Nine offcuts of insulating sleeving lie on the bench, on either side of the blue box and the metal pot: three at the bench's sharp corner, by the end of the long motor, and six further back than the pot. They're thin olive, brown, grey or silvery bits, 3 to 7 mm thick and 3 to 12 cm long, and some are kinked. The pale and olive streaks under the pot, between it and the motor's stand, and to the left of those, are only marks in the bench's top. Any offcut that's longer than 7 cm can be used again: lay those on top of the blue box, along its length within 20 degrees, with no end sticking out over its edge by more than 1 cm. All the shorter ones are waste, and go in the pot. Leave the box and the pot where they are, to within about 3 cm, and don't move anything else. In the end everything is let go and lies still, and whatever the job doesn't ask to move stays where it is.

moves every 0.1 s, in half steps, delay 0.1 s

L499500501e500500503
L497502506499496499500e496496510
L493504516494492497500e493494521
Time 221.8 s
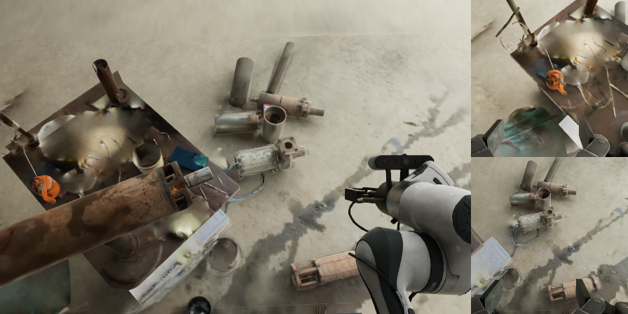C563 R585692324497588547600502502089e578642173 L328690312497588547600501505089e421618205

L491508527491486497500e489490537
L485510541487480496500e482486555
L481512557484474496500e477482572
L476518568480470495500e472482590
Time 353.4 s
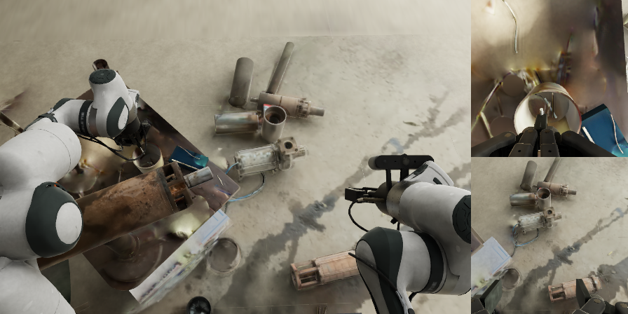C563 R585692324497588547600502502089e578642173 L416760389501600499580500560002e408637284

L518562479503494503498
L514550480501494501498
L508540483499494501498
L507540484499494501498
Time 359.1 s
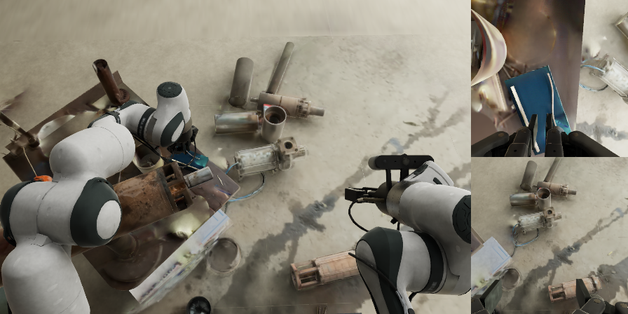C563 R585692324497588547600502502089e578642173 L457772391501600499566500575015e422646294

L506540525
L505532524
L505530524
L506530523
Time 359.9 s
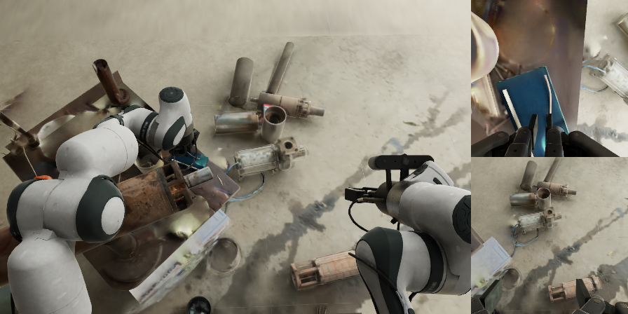C563 R585692324497588547600502502089e578642173 L457777391501600499566500576015e422648296

L505520521
L505516521
L505514518
L504512513
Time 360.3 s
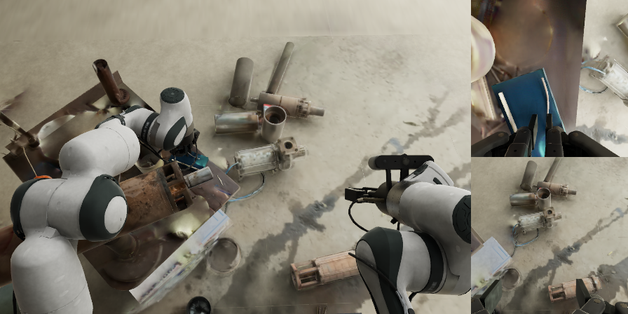C563 R585692324497588547600502502089e578642173 L458779393500600500565500576015e423650297

L502508507
L499502504
hold
L497496497
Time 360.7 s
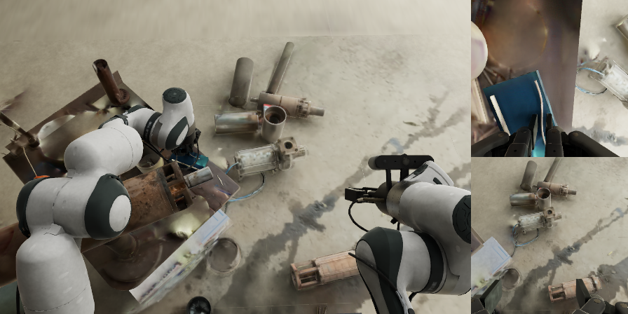C563 R585692324497588547600502502089e578642173 L458780394500600500565500576015e424652298

L499496496
L499498496
L500498494
L500498494
L500498494
L500498494
L500498494
L500498494
L499498496
L499498496
L499498496
L499496496
L499496496
L499496496
L500496497
L499496499
hold
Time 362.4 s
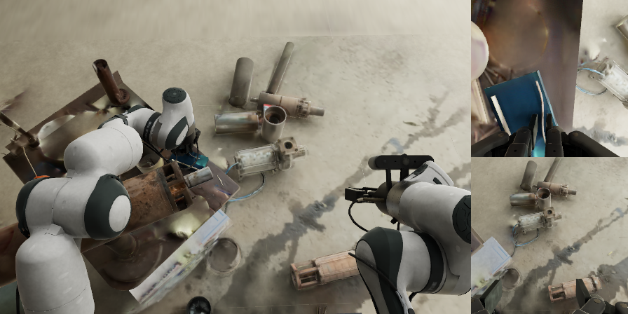C563 R585692324497588547600502502089e578642173 L458780394500600500565500576015e424651298

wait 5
L500506500
L500510500
L500512500
L501514501
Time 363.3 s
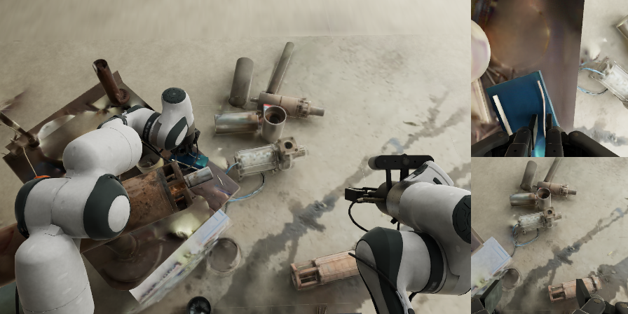C563 R585692324497588547600502502089e578642173 L458780393500600500565500576015e424651297

L501516504
L502516507
L502518507
L502518510
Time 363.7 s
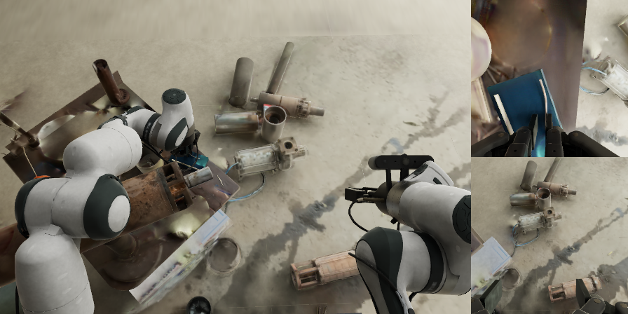C563 R585692324497588547600502502089e578642173 L458780393500600499565501576015e424651297

L502518510
L500516511
L502516513
L502516513
L502516513
L502514513
L500512511
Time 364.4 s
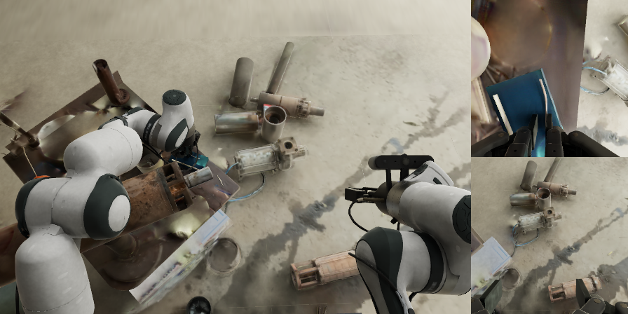C563 R585692324497588547600502502089e578642173 L458781393500600500565500576015e424651298

L502510510
L500510508
L499510507
L500510506
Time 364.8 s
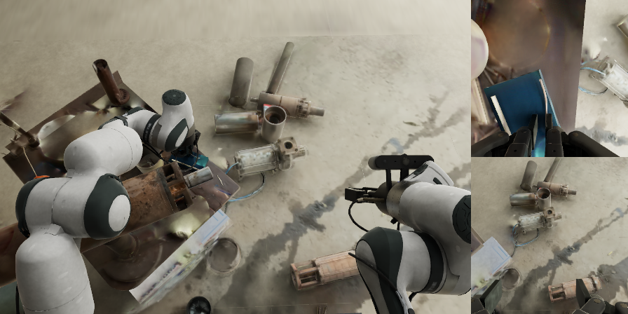C563 R585692324497588547600502502089e578642173 L458781393500600500565500576015e424652298

L499510504
L500510503
L500510503
L499500501
L500488500
L501488501500496500506
L504488504499492501506
L504490504499492501500
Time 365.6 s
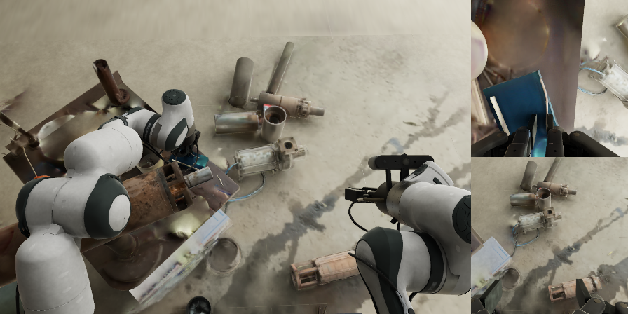C563 R585692324497588547600502502089e578642173 L458781394500600500564500577021e424652298

L506494503499494501500
L504494501
L504494499
L504492499
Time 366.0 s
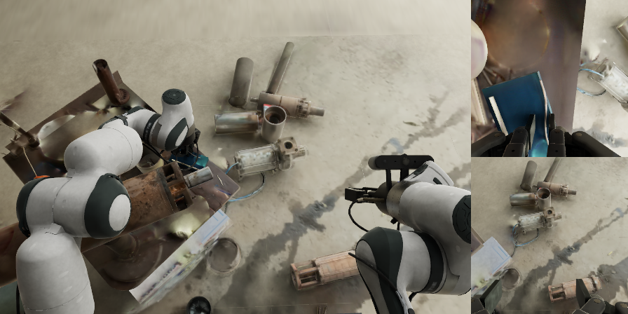C563 R585692324497588547600502502089e578642173 L458781394500600500563500577021e424652298

L504492499
L504490501
L503492500
L501492499
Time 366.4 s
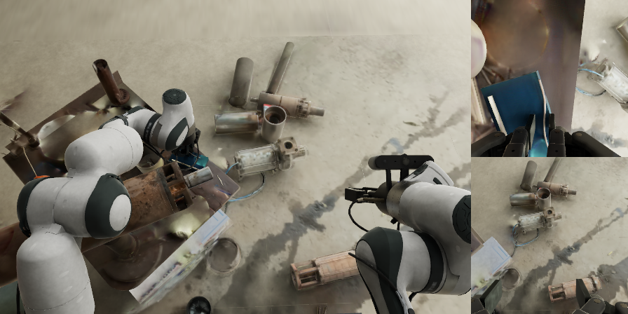C563 R585692324497588547600502502089e578642173 L459781395500600501563499578021e424652298

L500496494
L497496494
L497498494
L499498496
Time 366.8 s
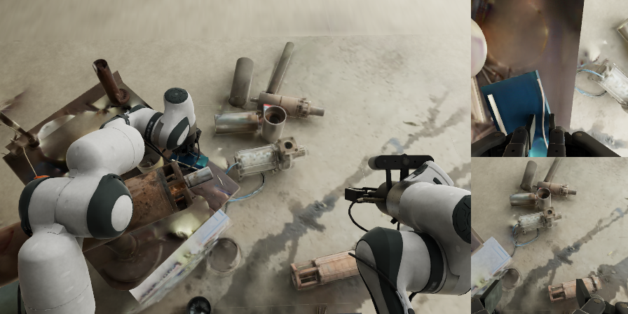C563 R585692324497588547600502502089e578642173 L458781395499600500562501578021e424652298

L500498497
L500496497
L501496499
hold
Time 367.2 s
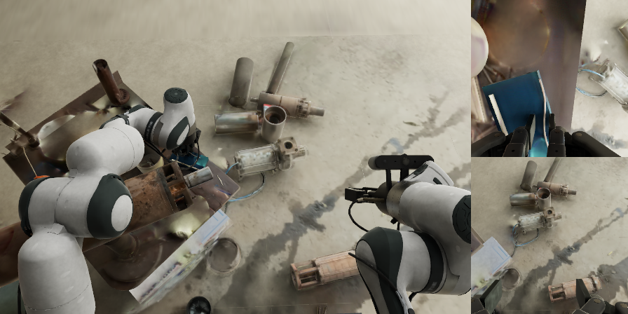C563 R585692324497588547600502502089e578642173 L458781394499600500562501578021e424652298

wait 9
L501504499
L504506501
L504508501
L503510503
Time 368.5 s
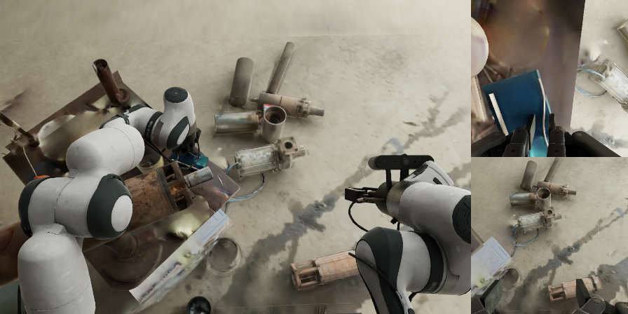C563 R585692324497588547600502502089e578642173 L459780394499600500562501578021e425652298

L503512503
L500514503
L500516503
L500518503
L500520503
L500522503
L501520504
L501518504
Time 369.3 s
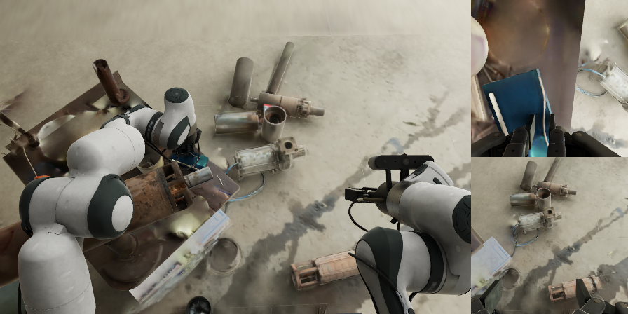C563 R585692324497588547600502502089e578642173 L459781394499600499562501578021e425652298

L501516504
L502516507
L502516507
L502514507
L503510508
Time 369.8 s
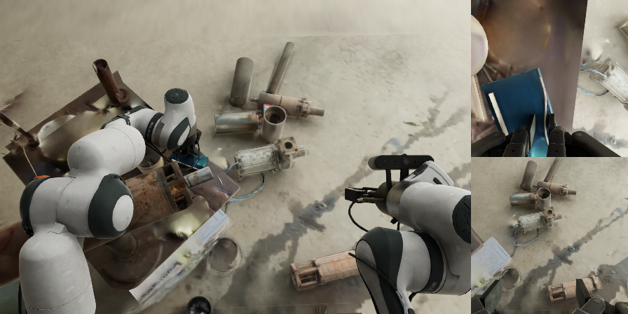C563 R585692324497588547600502502089e578642173 L459782394499600499562501578021e425653298

L503510508
L503510508
L502510507501500499480
L502510507501500499480
L500510503501500499483
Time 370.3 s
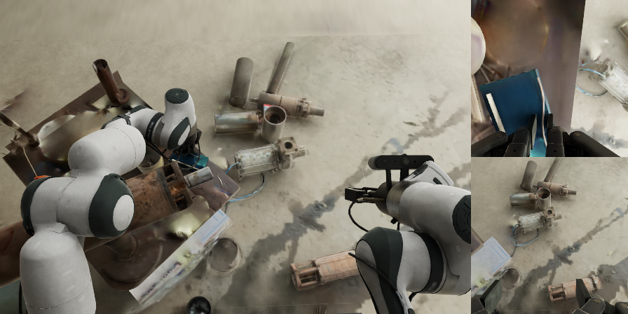C563 R585692324497588547600502502089e578642173 L459782395500600500562500578007e425653299

L497508497500500500494
L496508496
L496508496
L496508496
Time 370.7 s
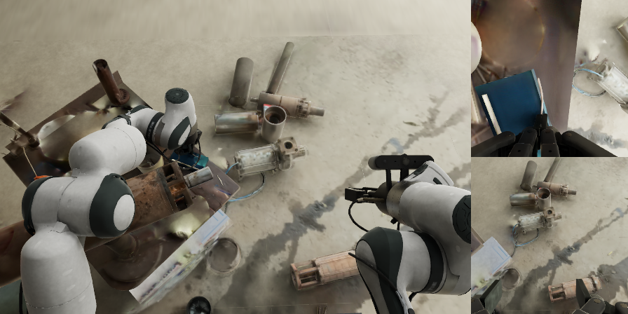C563 R585692324497588547600502502089e578642173 L460782395500600500561500579003e425653299

L496508496
L496508496
L496508496
L496508496
L496508496
L496508496
L496508496
L496508496
L496508496
L496508496
L496508496
L496508496
L494498492500496500497
L494488486500492500497
L494488486500480500497
L493486485500468500497
L493490485500468500497
L494492483499472501497
L494492483499482501497
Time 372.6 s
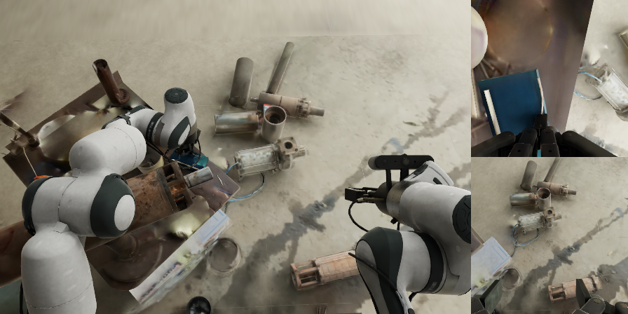C563 R585692324497588547600502502089e578642173 L459782396500600500551500586003e425653299

L494492483499488501497
L494492483499492501497
L494492483499492501497
L494492483499494501497
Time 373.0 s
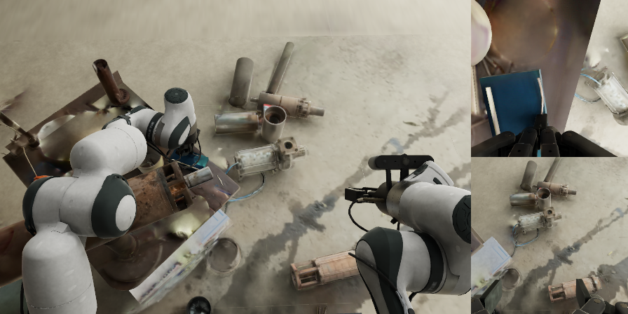C563 R585692324497588547600502502089e578642173 L459782396500600500550500587003e426653299

L494492483499494501497
L494492483
L494492483
L494486483
L494478483
L494478483499488501497
L494478483499480501497
L494484483499482501497
